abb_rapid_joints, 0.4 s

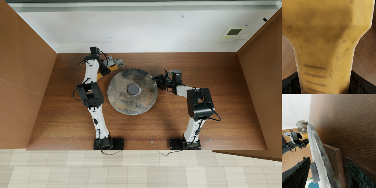R joints 7 119 60 19 -49 60, 448 -66 62, 41 81 -43, -22 -37 -90, 61. L joints 8 141 127 -58 8 65, 546 315 64, 32 -8 -94, -80 -55 -22, 61. Camera 10 31 897, 37 1 -93, 0 -100 -1
T_ROB_R: MoveAbsJ [6.6,119.1,59.9,19.4,-48.9,60.0], vmax, fine, tool0;
T_ROB_R: g_MoveTo 60.6;
T_ROB_L: MoveAbsJ [8.4,140.7,126.9,-58.5,7.6,65.2], vmax, fine, tool0;
T_ROB_L: g_MoveTo 60.6;

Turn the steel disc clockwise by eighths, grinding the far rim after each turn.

T_ROB_R: MoveAbsJ [6.0,120.8,60.1,20.0,-55.5,54.6], vmax, fine, tool0;
T_ROB_R: g_MoveTo 61.6;
T_ROB_L: g_MoveTo 19.6;
